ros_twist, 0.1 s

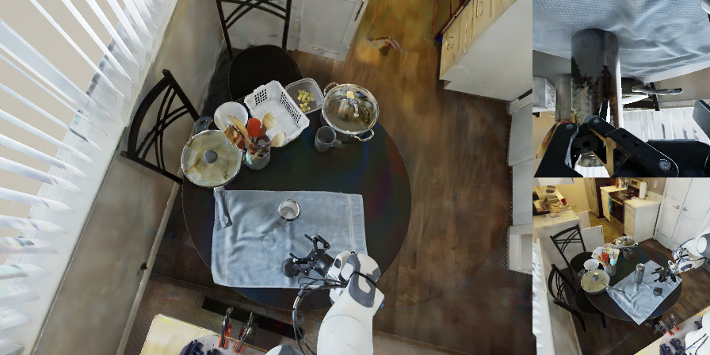R 536 -76 136, 33 80 -50, -91 41 6, 89. Camera 474 24 1228, 25 9 -96, 30 -95 -1

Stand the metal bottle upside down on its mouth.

twist: {linear: {x: 0.099, y: 0.021, z: 0.005}, angular: {x: 0.52, y: -0.24, z: 0.18}}
gripper: {position: 0.088}
